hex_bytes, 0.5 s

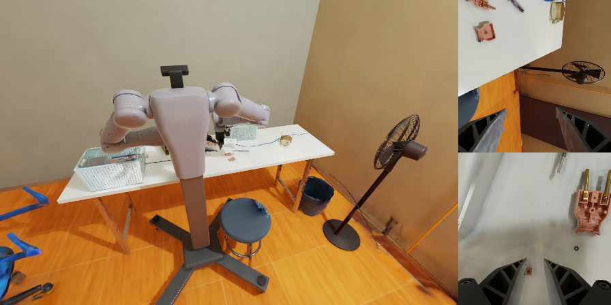R -64 745 1160, -1 100 0, 26 1 -97, 16. L -78 611 955, 90 43 9, 42 -90 13, 48. Camera 783, 0 56 83, 100 0 0

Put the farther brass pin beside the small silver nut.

A099637E480080C865D46800800800800800800610
